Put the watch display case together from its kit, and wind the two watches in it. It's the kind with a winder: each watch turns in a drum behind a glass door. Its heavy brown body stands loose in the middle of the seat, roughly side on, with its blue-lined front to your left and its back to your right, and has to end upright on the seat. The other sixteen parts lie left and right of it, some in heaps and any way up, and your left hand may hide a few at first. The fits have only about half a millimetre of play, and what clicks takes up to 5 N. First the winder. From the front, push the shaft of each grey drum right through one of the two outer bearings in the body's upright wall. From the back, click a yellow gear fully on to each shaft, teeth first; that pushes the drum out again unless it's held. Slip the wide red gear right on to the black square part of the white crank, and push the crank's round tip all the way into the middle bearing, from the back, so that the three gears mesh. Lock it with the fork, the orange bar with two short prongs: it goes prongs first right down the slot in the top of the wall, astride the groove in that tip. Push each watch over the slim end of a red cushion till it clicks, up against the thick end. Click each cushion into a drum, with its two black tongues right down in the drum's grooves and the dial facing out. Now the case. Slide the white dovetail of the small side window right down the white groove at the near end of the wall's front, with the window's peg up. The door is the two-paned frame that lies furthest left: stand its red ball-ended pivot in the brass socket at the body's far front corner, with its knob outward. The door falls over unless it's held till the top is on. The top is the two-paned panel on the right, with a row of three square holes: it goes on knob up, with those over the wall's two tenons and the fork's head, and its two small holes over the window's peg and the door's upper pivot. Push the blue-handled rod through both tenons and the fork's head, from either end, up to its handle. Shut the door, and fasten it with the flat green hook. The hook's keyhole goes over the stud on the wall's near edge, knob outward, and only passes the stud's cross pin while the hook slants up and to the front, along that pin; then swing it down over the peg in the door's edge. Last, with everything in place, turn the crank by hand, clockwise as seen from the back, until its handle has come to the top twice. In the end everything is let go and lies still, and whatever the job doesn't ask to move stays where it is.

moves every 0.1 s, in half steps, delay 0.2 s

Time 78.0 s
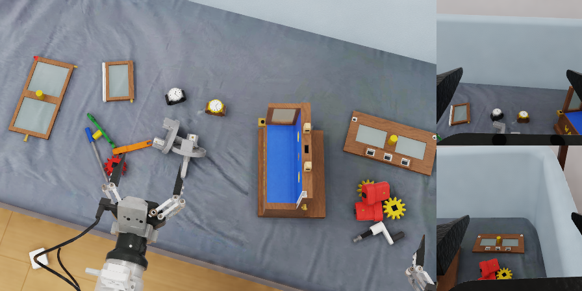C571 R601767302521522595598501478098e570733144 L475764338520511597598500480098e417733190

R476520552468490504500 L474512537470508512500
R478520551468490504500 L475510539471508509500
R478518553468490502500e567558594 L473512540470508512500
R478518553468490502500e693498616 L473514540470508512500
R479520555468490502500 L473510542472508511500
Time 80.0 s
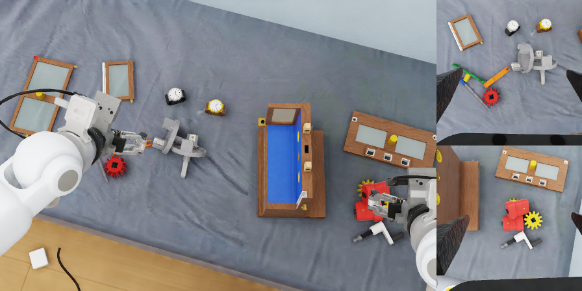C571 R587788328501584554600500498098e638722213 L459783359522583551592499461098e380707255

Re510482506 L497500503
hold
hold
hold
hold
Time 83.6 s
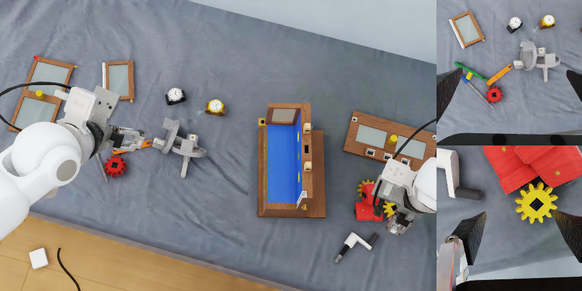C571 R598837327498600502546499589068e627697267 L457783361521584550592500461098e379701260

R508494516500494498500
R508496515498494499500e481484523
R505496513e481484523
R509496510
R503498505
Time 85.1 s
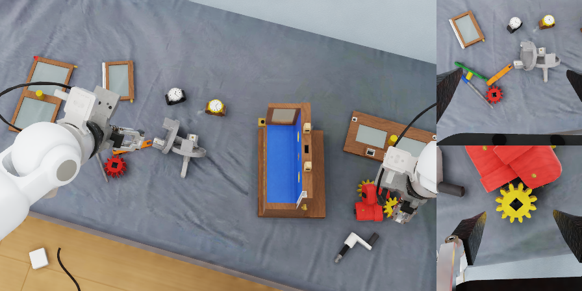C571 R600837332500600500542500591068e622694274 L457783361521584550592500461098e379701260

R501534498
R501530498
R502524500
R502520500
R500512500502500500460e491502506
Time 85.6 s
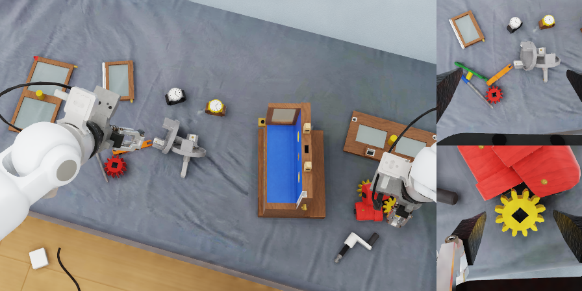C571 R600845331500600500541500591068e618700275 L457783361521584550592500461098e379701260

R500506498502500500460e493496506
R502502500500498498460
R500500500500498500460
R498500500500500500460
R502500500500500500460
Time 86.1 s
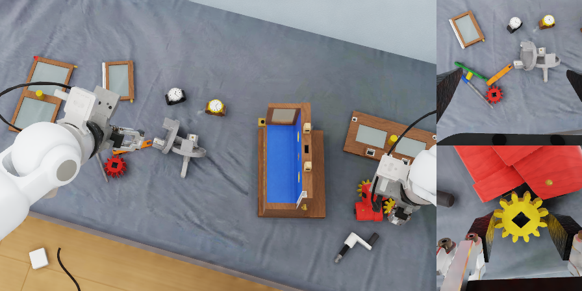C571 R600847331500600500541500591048e617700276 L457783361521584550592500461098e379701260

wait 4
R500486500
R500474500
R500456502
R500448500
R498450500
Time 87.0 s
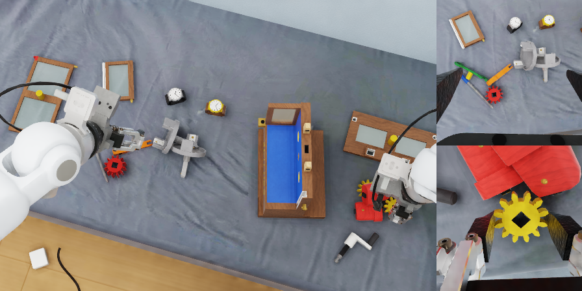C571 R600843331500600500541500591048e618698276 L457783361521584550592500461098e379701260

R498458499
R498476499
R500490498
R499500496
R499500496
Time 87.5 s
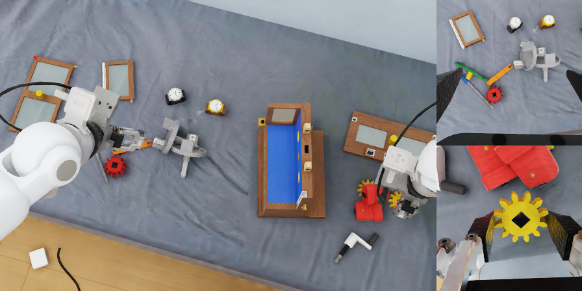C571 R600834332500600501541499591048e622691274 L457783361521584550592500461098e379702260

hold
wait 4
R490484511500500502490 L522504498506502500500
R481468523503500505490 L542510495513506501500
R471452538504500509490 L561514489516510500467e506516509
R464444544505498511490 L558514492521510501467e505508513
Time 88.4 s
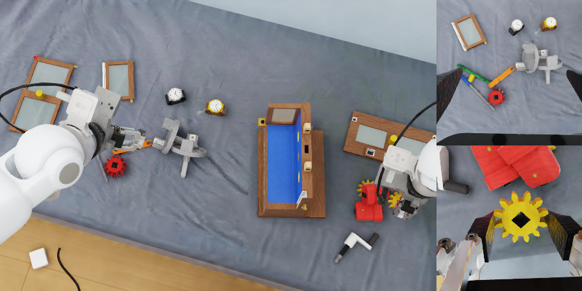C571 R599832332500600500541500591048e622690275 L459784361521583552592502460098e380703260

R468446543504498509490 L549512490519510503476
R466444544504498509490 L543510489517510502494
R462444545505498511490 L539506492519512501500
R461440549507500511490 L535510491521512503500e504510501
R474458536506500507490e490472511 L526512489513508501500e503504505
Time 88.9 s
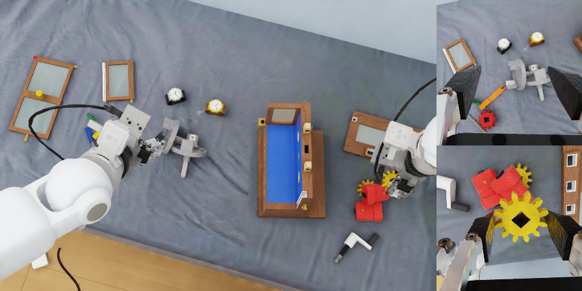C571 R592820341492600502540501592048e622684275 L470786360524572565588512454066e381707260

R473458534504498507490e488472511 L525510492513506501500
R470454535504498507490 L525502500519508501500
R464444544504500509490 L529510493519510501500
R472458536504498507490 L518512491513506503500
R470460535504498509490 L516510492513506503500
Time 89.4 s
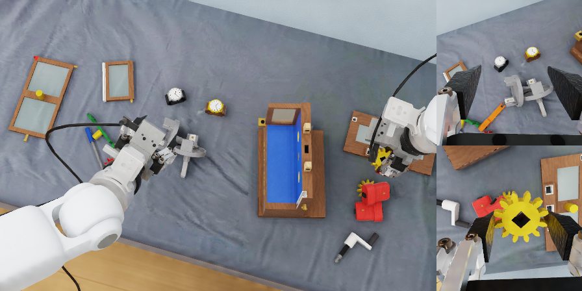C571 R584807350483598506540501592048e620678277 L478787360529560575583524449066e383711260

R459456535505500511490 L520506497517510502500
R451446543507500513490 L521512495519510503500
R463462532506498509490 L515512494513506503500
R462466530504500509490 L516510492513506501500
R450462531503500512490 L518504498519508501500
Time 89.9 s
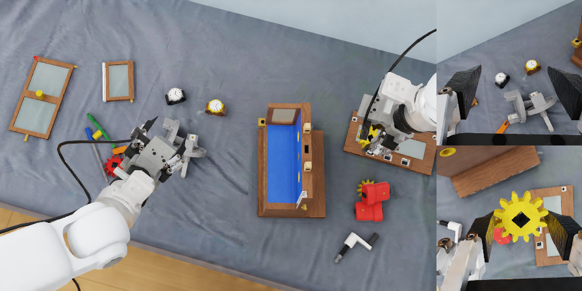C571 R576798356476597509539501592048e619675278 L481788359533550580579533448066e384714259

R440454538506498515490 L519512493519510503500
R458466529505498511490 L511512495513506503500
R457470525505500511490 L512510497513506501500
R445468528505502513490 L516504498519508501500
R432464532506500515490 L517510496521508503500
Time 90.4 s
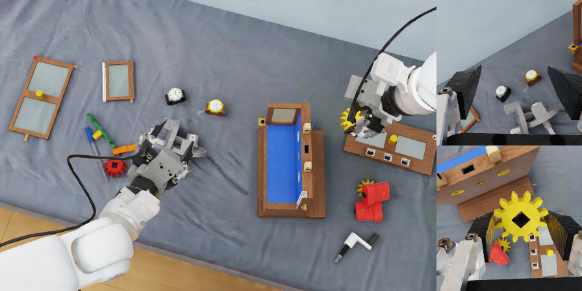C571 R565790363467594511538502592048e617674280 L486789359538537585574543448066e386719257

R452476522505500511490 L512510497513506503500
R449482517505500511490 L512510497513506503500
R436482516505502513490 L515500500519508503500
R420478518506500517490 L518508498519510503500
R441486511503500514490 L510506499513506501500
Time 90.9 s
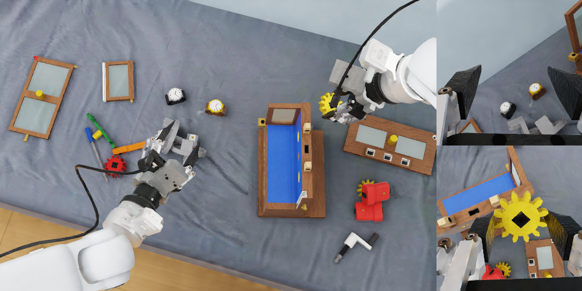C571 R554784368458590515539502592048e615675281 L489790358543525587570552451066e389723257

R444494508503502514490 L511506501515506500500
R434496508506502515490 L515500500521508503500
R417496505506502517490 L515506500521510503500
R438498501503500512490 L511506501513506503500
R441506494503500512490e498536500 L509506502513504503500
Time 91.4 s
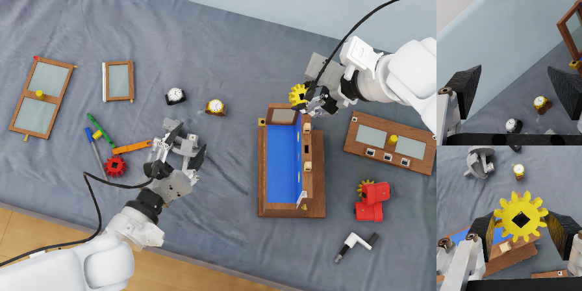C571 R538781371448583520540503592048e614679282 L493790357550511586565561455066e392728257

R433512494503504514490e499548496 L516500500519508501500
R420518487502504518490 L516506500521510503500
R444514490501502512490 L509506502513506503500
R447518487502502510490 L507506502511504501500
R439522487505504513490 L511498501515506500500e517520496
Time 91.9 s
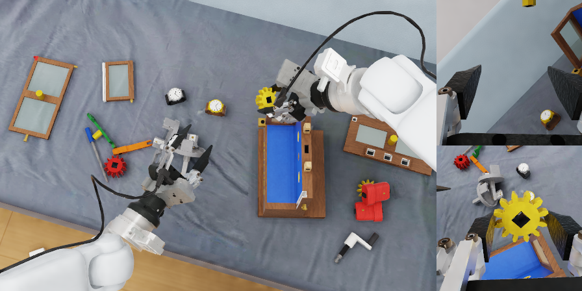C571 R522784369439576523541505591048e613689282 L496792357556500583560570460066e396733257

R428530477503502514490 L511502501515506502500
R450524482501500510490 L505502503509502502500
R458516488500502508490e493536496 L505502503506502500500
R463514493502504508490 L506498500506502499500
R460514489502502508490 L504500501506502500500
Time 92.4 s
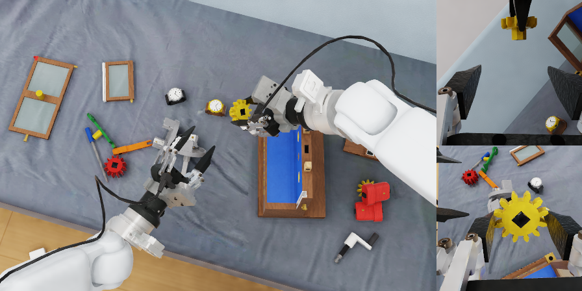C571 R511789367434571527542505590048e611696282 L497792357559493580557574465066e399736257

R466512488501500506490 L506500500
R472506495501500506490 L505498503504502499500
R476506496 L504498501
R481506497501502504490
R484504500
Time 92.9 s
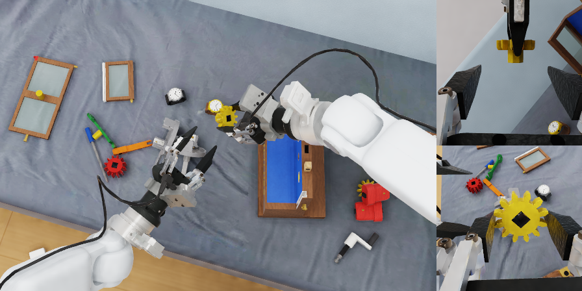C571 R504792364431567528543507590048e609701281 L498792357561490579557575466066e400737258

R483504496501502504490 L504496501
R481504497e497522495 L502498501
R484502496e497520495
R489500499
R495498503
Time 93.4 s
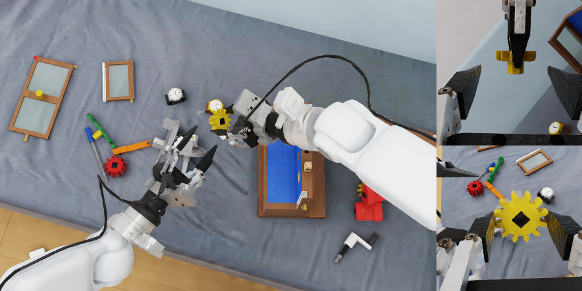C571 R501794363431566529544507590048e609704281 L498792357561489579557575467066e401738258

R497498503
R497498503
R497498503
hold
hold
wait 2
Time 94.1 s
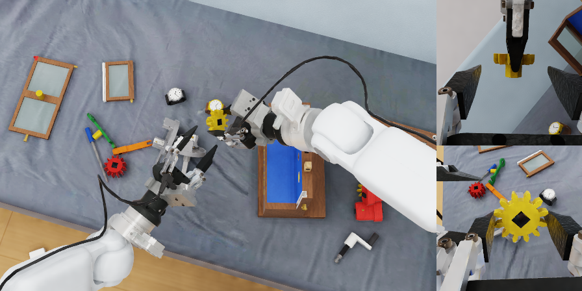C571 R500794364430566529544507589048e608705281 L498792357561489579557575467066e401738258

L509500510
L516498523
L520496530
L520496532
L518496529
L515496525
L512498522
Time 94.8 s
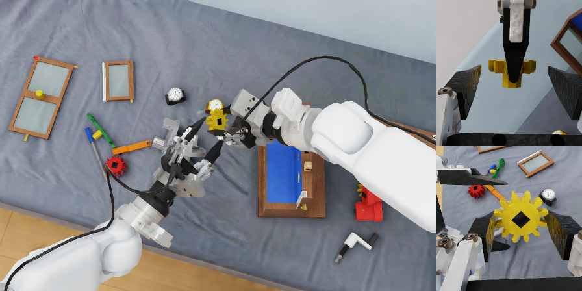C571 R500794364430566529544507589048e608705281 L503792362561489578557575466066e404740260

L509498518
L503498512500498500460
L500498506498498500460
L499500502498498500460
L500500500500500500460
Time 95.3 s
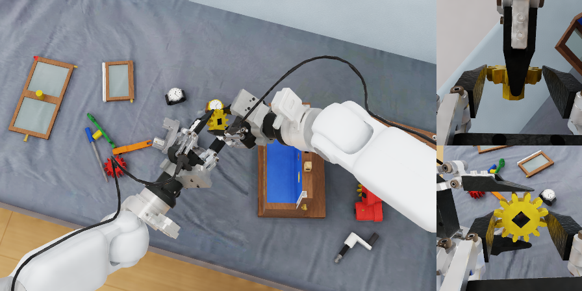C571 R501794364431566529544507589048e608705281 L505791366561489579557575467052e406741262

L500500500500500500460
L500500500500500500460
hold
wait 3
R500500498500500502514
R500500498500500502511
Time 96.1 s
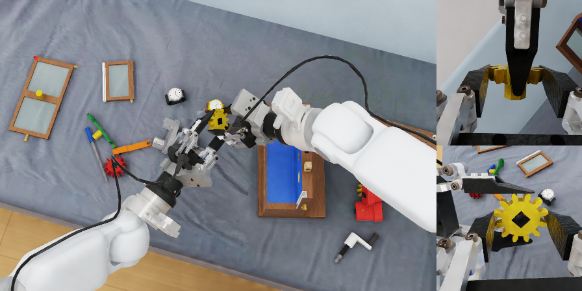C571 R501794364431566530544507589048e608705281 L505791366560489579557575467048e406741262

R500500498500500502510
R504502501
R505502503
R505502503
hold
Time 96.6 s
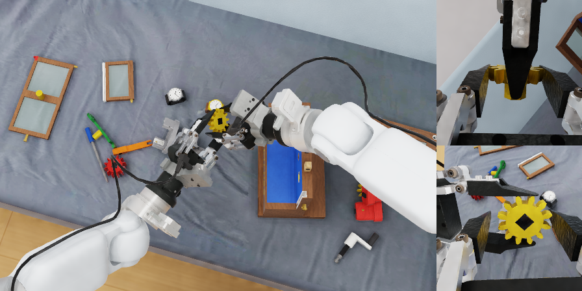C571 R500794364430565530544507589058e609705280 L505791366560490579557575467048e406741262

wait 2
R511490495
R520480491
R517482494
R514482497
R513484493
R515482494
R513484495
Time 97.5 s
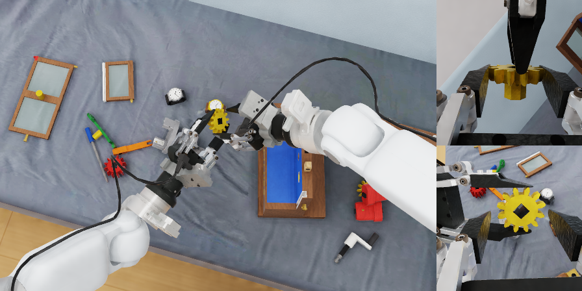C571 R504791362430565530544507589058e612704278 L505791366560490579557575467048e406741262

R507488496
R507488496
R507488496
R509486496e510502491
R507488496e510502491
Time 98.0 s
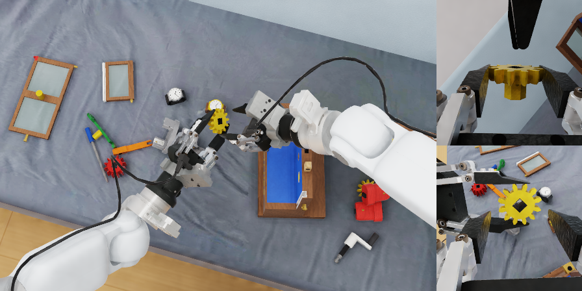C571 R507788361430565530544507589058e615702277 L505791366560490579557575467048e406741262

R503492497
hold
hold
hold
hold
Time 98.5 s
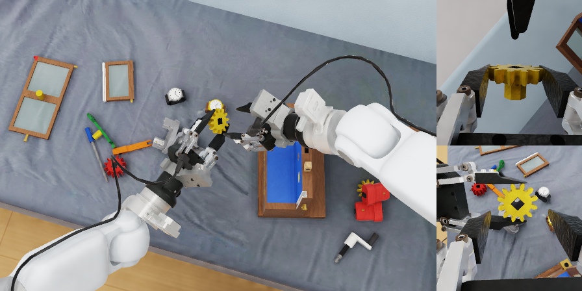C571 R508786360430565530544507589058e617702275 L505791366560490579557575467048e406741262

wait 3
R503494497506496499500 L500498500495502495490
R507488494512494499500 L502496500488504493490
R512484491520492499500 L501490498482506488490
R515484488529490499500 L501482498477506483490
R515486488532488498500 L501482498475508482490
R514488488532488498500 L503478497472510480490
R510490489533488500500 L501480498472510480490
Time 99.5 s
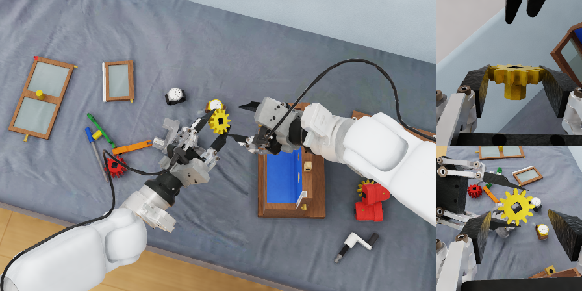C571 R510782359428559536538490592058e621700272 L506790365563495578563562453048e403738262

R510492489533486500500 L502476500474510480490
R509498487532486498500 L502476500472510480490
R510498489534488497500e514520476 L502476501472510480490
R508496490533488500500e513524476 L504474499474510480490
R506496492533488502500 L504476499474510480490e487486497
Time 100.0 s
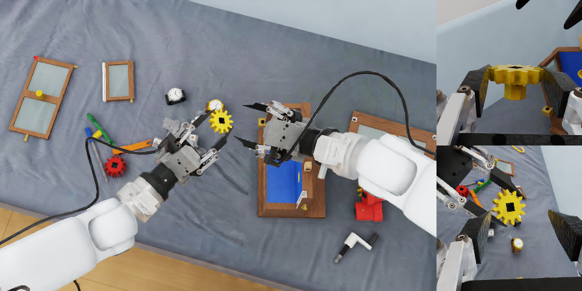C571 R513778358423546544524457587058e626701267 L507786364570504572567531433048e397732264

R507494496535488499478 L504476499472510480490e488488495
R511500495533488500478 L500480500470508481490
R511502493533488500484 L500480500472508480490
R511504495532488498495 L502480500472510480490
R509502494532488498500 L502478501472510480490
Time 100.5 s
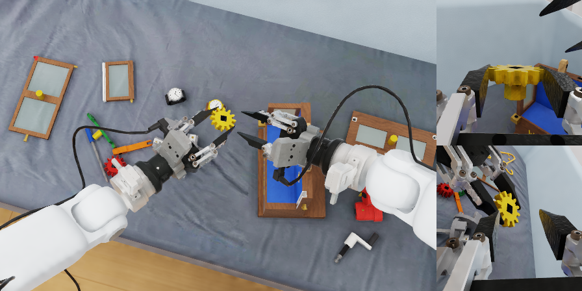C571 R513775356418532547515433573039e627705263 L508783363576509565565501424048e394728264

R508500498533488500500e495528489 L502478501472508480490
R505502497533488500500e492532492 L502478501472508480490
R506498499533488500500 L502478500474510480490
R506496499533488500500 L500478502474510480490e502502500
R506496500533488500500 L499482504472508480490e502504500
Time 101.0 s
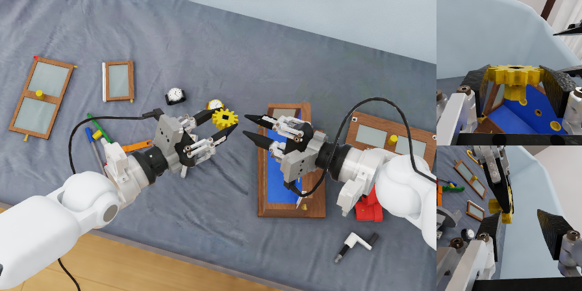C571 R515773355412519544507413550036e626710262 L509779362583510555555468423048e393725266

R504498499533488500500 L500482502472508478490
R504496499535488499500 L502484500470510479490
R504496499535488499500 L501480504472508480490
R504498499533488500500 L501478504472508480490
R502498500533486500500 L502480501472510480490
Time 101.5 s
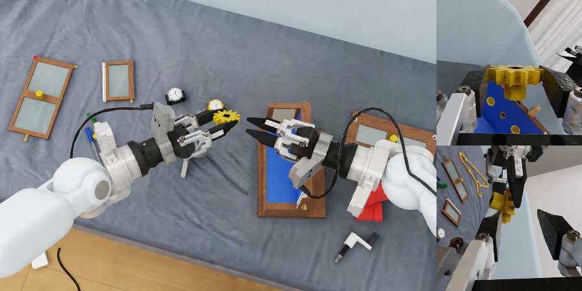C571 R516771353407505536501401517036e622714264 L510774361589507545539436433048e393726266

R502498501533486500500e467504533 L500480502472508480490
R505498503533488500500e466498536 L501480504472508478490
R504502499532488498500 L502482501472510478490
R502504500518492498500 L501488504484504487490
R500502500514494498500 L501488504485504489490
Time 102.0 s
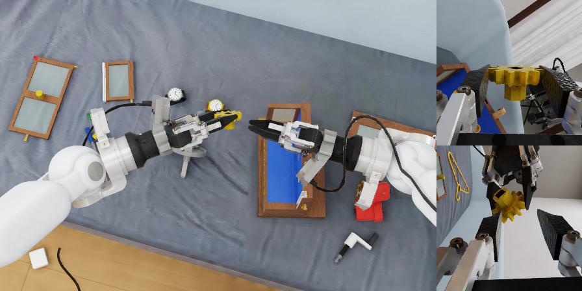C571 R517769353404496526501401489036e616716269 L511771360593501537521416449048e395727268

R501500498520492499500 L502484500477508483490
R500500500518494499500 L502482501477508483490
R500502500512496499500 L500488502480506486490
R499504496506496499500 L502490500487504489490e508510498
R500504498 L500492502490502492490e508510498
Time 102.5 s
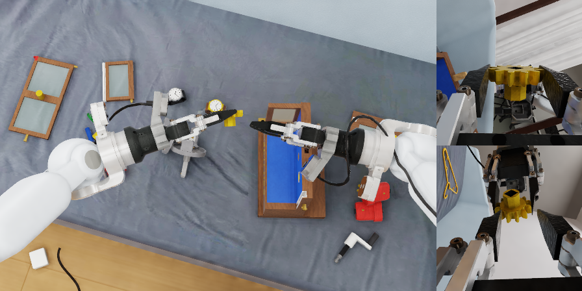C571 R517768353402493520501404473036e612717272 L511768360595495532507407465048e397728269

L500494502495502495490
hold
hold
L498496500
L500496500
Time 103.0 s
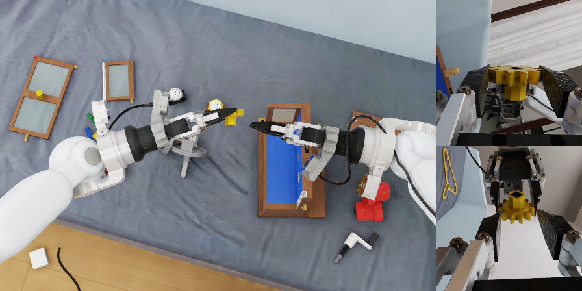C571 R518769353402493518501404471036e611717273 L512767359595493530502404471048e398730269

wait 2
R486500502500500502500
R472500505
R462498505500502502500
R463498507
R466496504
R470496504
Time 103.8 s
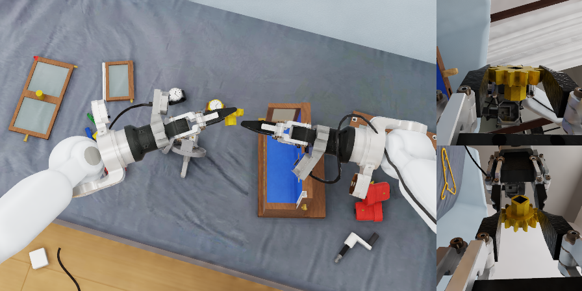C571 R513769354402493519501404471036e609718274 L512766359595493530502404471048e398730270

R476496504
R478498503 Le496490507
R486498502499500502464 Le496490507
R494498501499500502464
R500500502500502502475
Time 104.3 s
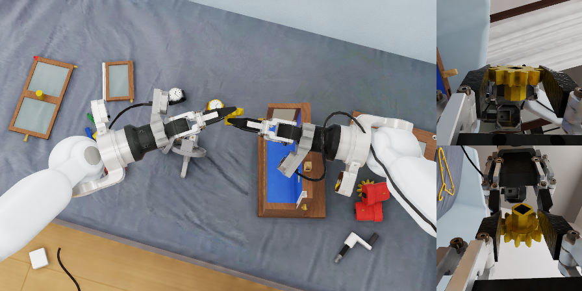C571 R507768354402493519502404471031e606718275 L511766360595493530502404471048e397729270

R500502502500502500481
R500502502500502500481
R500500502500502500481
hold
hold
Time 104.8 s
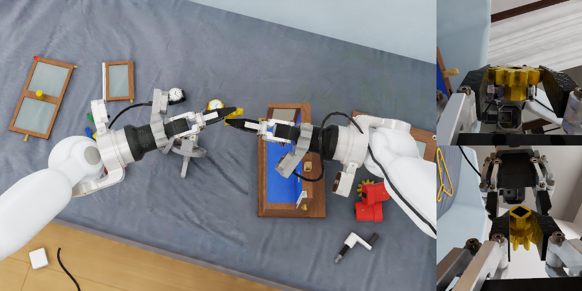C571 R506768354402492519503404471020e606719275 L511766360595493530502404471048e397729270

hold
hold
L500500500500500500514
L500500500500500500511
L500500500500500500510
L499504502
